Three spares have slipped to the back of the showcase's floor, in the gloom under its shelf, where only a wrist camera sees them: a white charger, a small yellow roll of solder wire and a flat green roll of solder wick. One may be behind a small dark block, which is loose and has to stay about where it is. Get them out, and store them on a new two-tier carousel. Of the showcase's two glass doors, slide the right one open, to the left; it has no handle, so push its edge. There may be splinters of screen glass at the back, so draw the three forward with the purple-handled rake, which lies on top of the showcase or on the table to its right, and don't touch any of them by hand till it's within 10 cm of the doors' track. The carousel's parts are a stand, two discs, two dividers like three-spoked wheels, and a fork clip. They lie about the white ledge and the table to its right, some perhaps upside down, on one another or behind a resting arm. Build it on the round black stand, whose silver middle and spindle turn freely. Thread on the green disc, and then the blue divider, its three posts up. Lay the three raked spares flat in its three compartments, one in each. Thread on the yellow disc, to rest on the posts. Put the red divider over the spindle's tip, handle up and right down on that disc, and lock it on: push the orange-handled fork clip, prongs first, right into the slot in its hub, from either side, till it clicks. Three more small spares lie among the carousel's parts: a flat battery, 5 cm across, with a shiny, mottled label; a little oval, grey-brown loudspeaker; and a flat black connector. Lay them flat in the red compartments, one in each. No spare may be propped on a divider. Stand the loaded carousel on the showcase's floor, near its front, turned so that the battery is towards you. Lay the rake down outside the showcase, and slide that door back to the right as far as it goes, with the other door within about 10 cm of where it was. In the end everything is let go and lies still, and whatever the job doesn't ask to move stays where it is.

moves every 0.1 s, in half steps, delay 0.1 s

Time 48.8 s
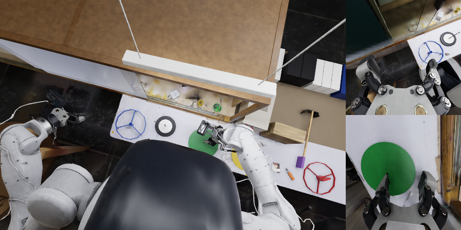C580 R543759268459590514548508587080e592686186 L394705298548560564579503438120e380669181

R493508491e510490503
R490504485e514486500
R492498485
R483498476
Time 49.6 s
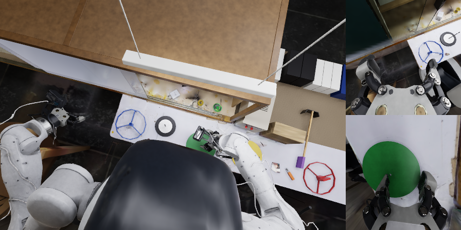C580 R537760260460590514549508587080e593684182 L394705298548560564579503438120e380669181

R465500450
R472500459
R480500468
R490480485
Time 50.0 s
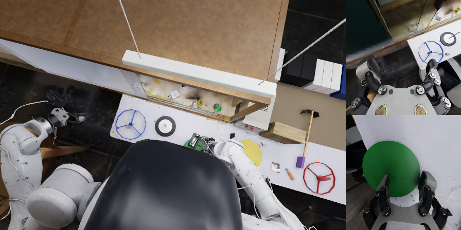C580 R532760251459590514549508587080e594682177 L394705298548560564579503438120e380669181

R497460494
R500458500501502504500
R500466500501504504500
R495480480496522519460
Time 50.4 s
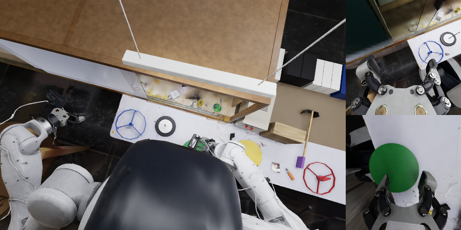C580 R531754251458590514549510587080e596680176 L394705298548560564579503438120e380669181

R489488467492540533460
R493496448485554540466
R492496445484560547486e510442426
R496500438482560547495e504440429
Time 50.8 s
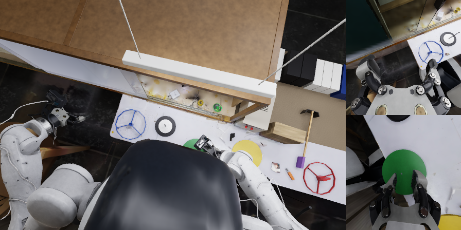C580 R529750246442578526569529567037e599672167 L394705298548560564579503438120e380669181

R502504437480562547500
R506504439482562547500
R508506438482562545500
R512508438480562545500
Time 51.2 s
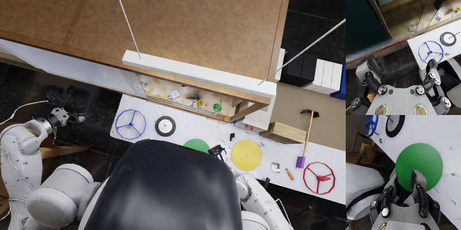C580 R528749237434558548574560529034e599661154 L394705298548560564579503438120e380669181

R514508440480564547500
R518510439482566547500e446492431
R522512438482566545500e436496430
R528516438484566545500
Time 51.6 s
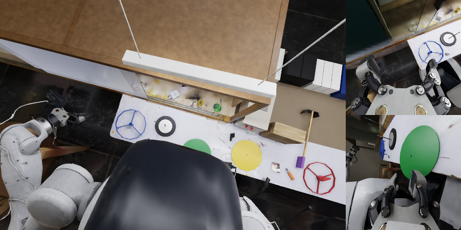C580 R531749226444544570553584490034e591658143 L394705298548560564579503438120e380669181

R530516439484566545500
R520518451486552534500
R510514468489538524500
R504514487494520513500
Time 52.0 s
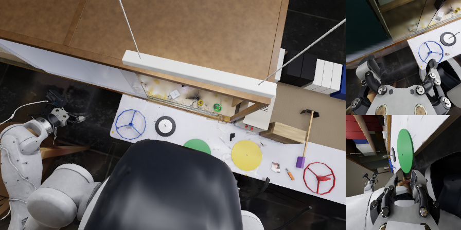C580 R536752217465538586518592467034e581658134 L394705298548560564579503438120e380669181

R499516496499506504500
R498522514
R493530525
R497520521
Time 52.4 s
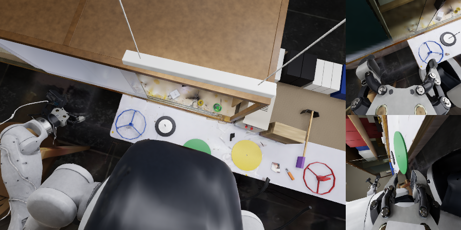C580 R536756217469538587513592464034e577661133 L394705298548560564579503438120e380669181

R501506508
hold
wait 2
R489506512500508500500
R479510523500516502500
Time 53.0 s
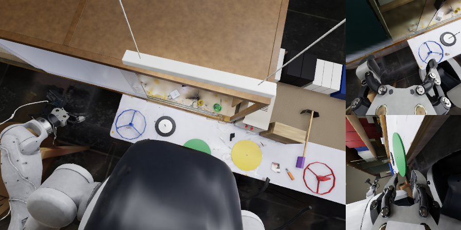C580 R535758219470538587513592464034e575664133 L394705298548560564579503438120e380669181

R476510532500514502500
R482512533500508500500
R488512534
R490512534
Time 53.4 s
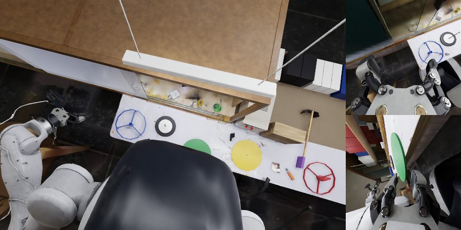C580 R531760225476538589509592463034e569669133 L394705298548560564579503438120e380669181

R495506521500500500466
R499500508500500500466
R498500502500500500479
R500500500500500500489
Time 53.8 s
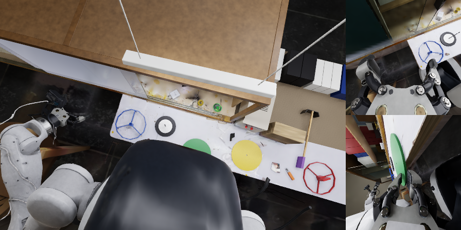C580 R530761228476538589510592463012e568671134 L394705298548560564579503438120e380669181

R500502500500500500489
R500502500500500500489
R501478504502492502490
R501454508504484501490
R504440512506480501490
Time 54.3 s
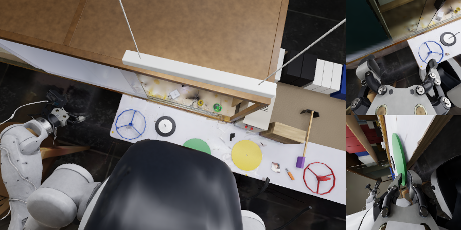C580 R530757229472536589510593465010e572669134 L394705298548560564579503438120e380669181

R501440510506480501491
R501440510506480501493e543464506
R501440510504480501495e542462508
R503462508504488501500
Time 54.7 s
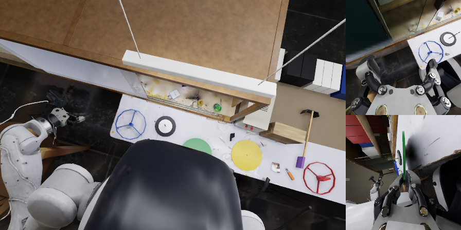C580 R531745231459533585514595470005e580663136 L394705298548560564579503438120e380669181

R501484504
hold
hold
hold
R485484522500498502496 L521526493493508509460
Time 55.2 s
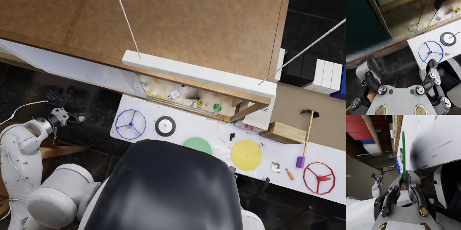C580 R531743231457532585514595472005e583661137 L394705298548560564579503438120e380668182

R469472542502494502496 L543552488486516518460
R449454570504490501496 L572576480477526527460e455474528
R436448581504486501496 L585592474474532534460e440466549
R437432589509488507496 L596602461469540539460
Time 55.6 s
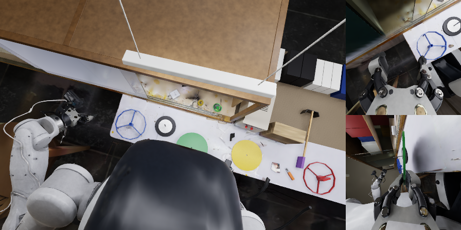C580 R524739240453533582516594471005e583664139 L402717295544574551570507429070e375667186

R449426588513492508496 L595600457469542539461
R450440579513490508496 L593592453471546538477
R447454572513488508496e470562528 L591592445471550538489
R436486561511482507496e461574540 L574572452476544533500
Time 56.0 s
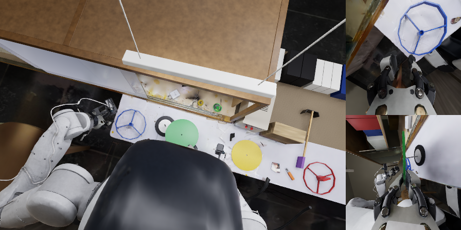C580 R513728255444525579513597479005e580675144 L419738286530593521544506410025e366665204

R425514555509478505496 L559554460480538529500
R432528552515480510496 L534528479490522515500
R442526550525484519496 L516506498498508502500e494492531
R466530533516492512496 Le486480518
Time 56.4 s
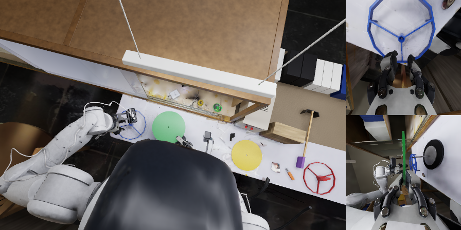C580 R499730265432512572508599490005e572688154 L429747279517598504524500403024e366669221

R485526520507498505496
R495522509
R497524505
R498514502
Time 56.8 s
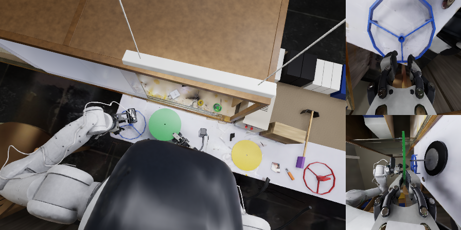C580 R496735268430506571504600496005e568694160 L429747279517598504523500403024e364667223

R498504500 Le493490509
Le493490509
hold
hold
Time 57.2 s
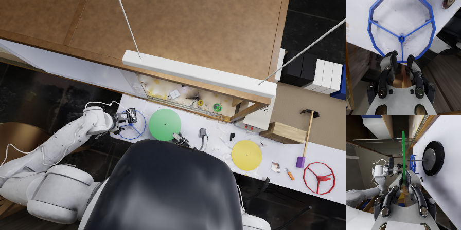C580 R496736268430506571504600496005e567695160 L429747279517598504523500403024e364666224

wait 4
R498506502
R499514504
R498518502
R500518500
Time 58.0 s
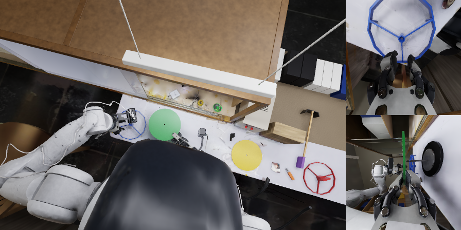C580 R495738269430505571504600496005e566695161 L429747279517598504523500403024e364666224

R500516500
R500516500
R500510500
R500504500
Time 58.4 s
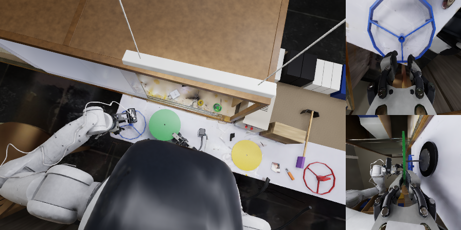C580 R495741269430505571504600496005e565696162 L429747279517598504523500403024e364666224

hold
hold
R500520502491500493496
R498538502484500484496
R498542502481500482496
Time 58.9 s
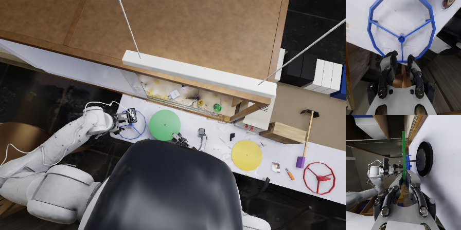C580 R495745269430512571508599491005e565696163 L429747279517598504523500403024e364666224

R498540502483500482496
R500524502490500489514
R500506502497500496511
R502504498498500498507
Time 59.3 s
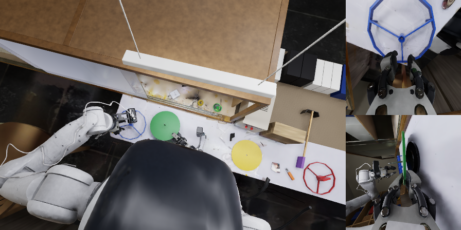C580 R495751269432524569517597483015e566697163 L429747279517598504523500403024e364666224

hold
hold
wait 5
R509496491 L500522502
R518492481 L499544504500498500500
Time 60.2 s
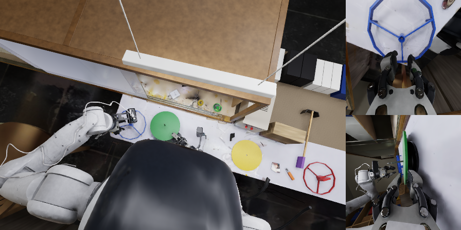C580 R495751269432525569517597482015e566696162 L428748279517598505523501403024e364667224

R527488474 L500548500
R530486472 L502542498
R522486481502498502500 L502522498500500500476
R509488491504498501500 L502508498500500500476
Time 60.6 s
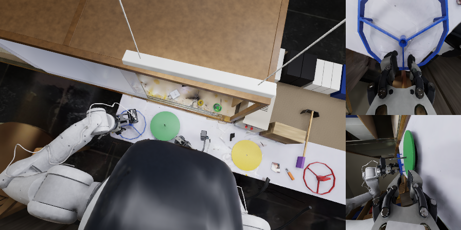C580 R500748264432525569517597482015e570693159 L428756280516599505524501403019e366670223

R497474506514494502526 L502500500500500498487
R488458516525490503526
R473430536541482505517
R460406550553474505500
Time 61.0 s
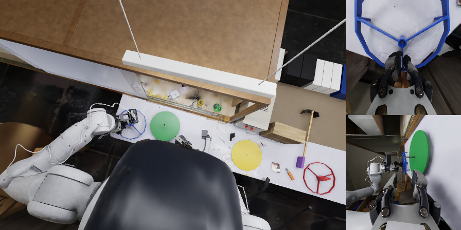C580 R499741265427514567516599496040e571693161 L429756280517598505524500403003e366670223

R457394558559474504500
R459394558559476504500e474534576
R464412547549480505500e471528569
R473428542539484505500
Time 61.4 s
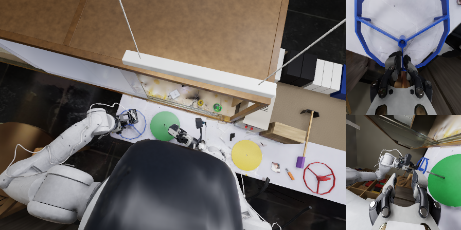C580 R490721274416486553508592538041e568699173 L428756280517598505524500403003e366670223

R487464524520492501500
R495488511508498499500
hold
hold
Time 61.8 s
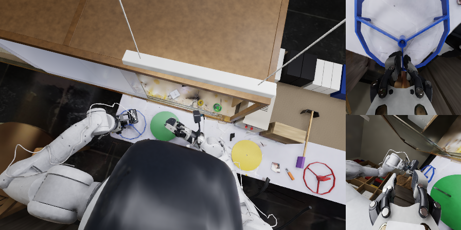C580 R488714278414479546505587550041e566701180 L428756280517598505524500403003e366670223

hold
L500484500
L500468500
L507466505503502495498
L515472504505502491498
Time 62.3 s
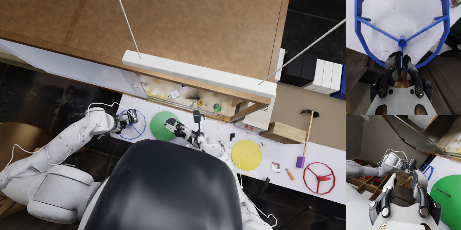C580 R488714279414479546505586550041e566701180 L429752279518598504524500403003e365669223

L547478504507506465498
L578478508510508440498
L579476503511508432498
L583472501510506428498
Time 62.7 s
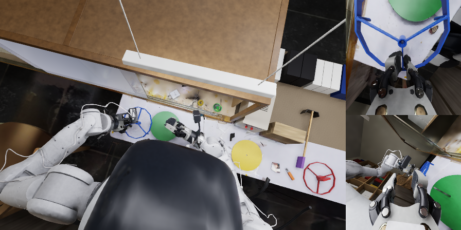C580 R488714279414479546505586550041e566701180 L442747281549587509519500402003e364667219

L581466499508506424498
L579460499508506422498e520528501
L573458500508506422498e521530521
L570454497510506422498
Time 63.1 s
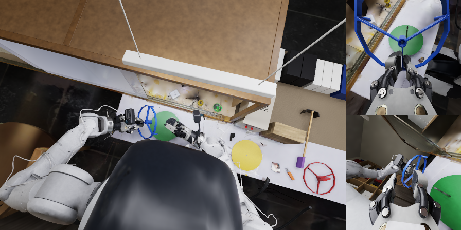C580 R488714279414479546505586550041e566701180 L460738281588546510513498401003e369673215

L568452493509506420498
L568452493509506420498
L554464497509506434498e564556554
L544476498507504449498e560544554
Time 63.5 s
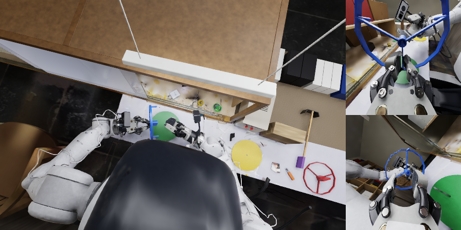C580 R488714279414479546505586550041e566701180 L474727279599485507507500400003e379684221

L524492501505504475498
L510502501501502494498
hold
hold
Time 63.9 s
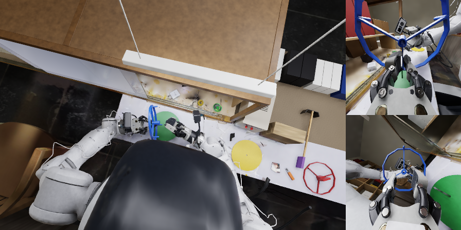C580 R488714279414479546505586550041e566701180 L477726279596474505506501400003e385688226

hold
R484500500498500500488
R468498500498502502488
R464496499500500502492
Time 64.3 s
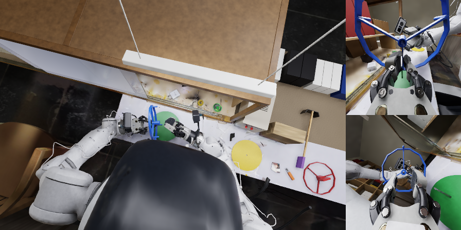C580 R486714279414479546506586550034e565702180 L477726279596474505506501400003e385688226

R467498498
R474500502
R474500503
R484500502498502500470
